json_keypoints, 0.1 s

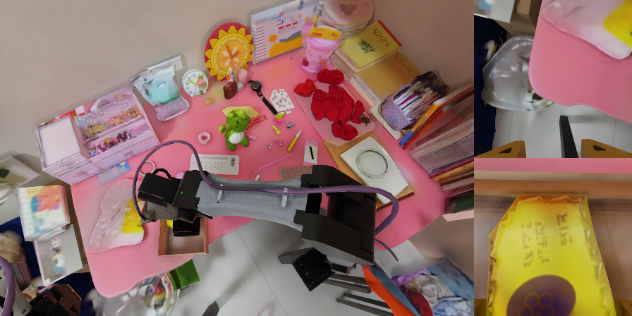R 287 66 55, 13 23 -97, 89 -46 1, 58. L 219 300 239, 41 8 -91, 17 -98 -1, 24. Camera 115 10 702, 34 -21 -92, -52 -85 0
{"right": {"points": [271.0, 38.7, 170.9, 252.0, 83.7, 54.5, 321.5, 47.9, 55.6]}, "left": {"points": [170.4, 291.0, 348.0, 222.9, 279.0, 238.6, 215.2, 321.9, 238.9]}}

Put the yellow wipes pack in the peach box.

{"right": {"points": [267.3, 37.8, 156.5, 249.0, 78.8, 39.6, 312.5, 45.7, 40.0]}, "left": {"points": [170.4, 290.9, 347.9, 222.8, 278.9, 238.5, 215.2, 321.8, 238.8]}}
